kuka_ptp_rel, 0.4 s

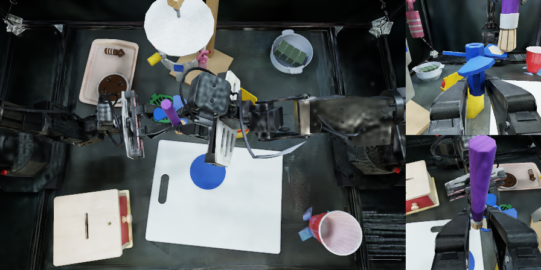R joints 1 -6 17 -26 22 30, 16 40 284, 13 84 -53, 99 -15 1, 15. L joints 7 8 63 -1 -78 1, 55 56 186, 13 -99 10, -99 -13 -1, 18. Camera -117 2 721, 24 -2 -97, -1 -100 1

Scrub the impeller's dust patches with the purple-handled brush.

R: PTP_REL {A1 -0.08, A2 0.32, A3 0.83, A4 -1.38, A5 -1.04, A6 1.45}
R: GRIP(0.0)
L: PTP_REL {A1 0.37, A2 -0.18, A3 0.09, A4 0.50, A5 0.42, A6 -0.21}
L: GRIP(0.0)
